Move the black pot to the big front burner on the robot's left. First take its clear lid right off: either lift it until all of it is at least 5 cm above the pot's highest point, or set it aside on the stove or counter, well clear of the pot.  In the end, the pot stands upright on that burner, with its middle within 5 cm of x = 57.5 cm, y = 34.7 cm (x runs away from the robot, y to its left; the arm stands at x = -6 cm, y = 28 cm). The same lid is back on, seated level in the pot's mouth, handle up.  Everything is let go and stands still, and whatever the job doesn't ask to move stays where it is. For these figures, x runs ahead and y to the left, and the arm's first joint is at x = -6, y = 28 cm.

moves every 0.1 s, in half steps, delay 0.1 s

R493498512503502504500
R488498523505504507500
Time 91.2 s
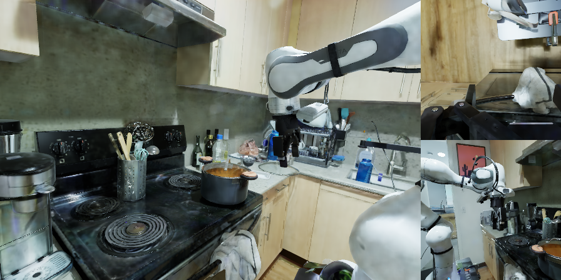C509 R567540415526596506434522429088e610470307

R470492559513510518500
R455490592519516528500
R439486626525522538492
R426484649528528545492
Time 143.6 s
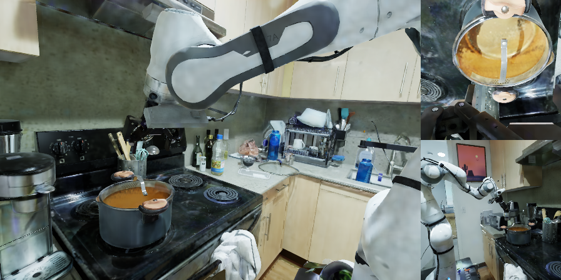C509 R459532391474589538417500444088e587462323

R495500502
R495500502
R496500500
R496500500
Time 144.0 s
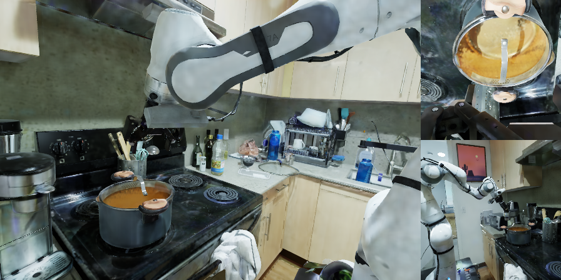C509 R459532391474589538417500444088e587462323

R495500502
R496500503
R496500503
R496500503
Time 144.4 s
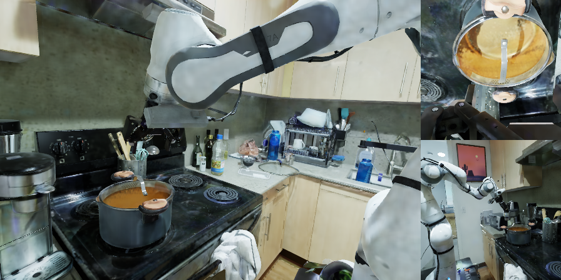C509 R459532391474589538417500444088e587462323

R496500500
R496498500
R496498500
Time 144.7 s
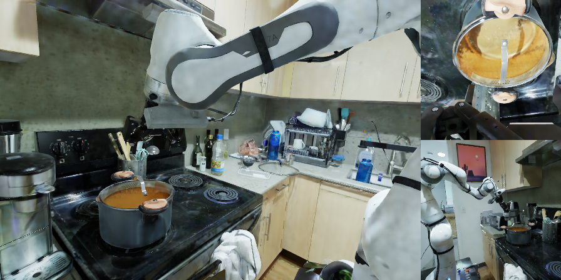C509 R459532391474589538417500444088e587462323

R496498503
R496498503
hold
hold
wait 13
done
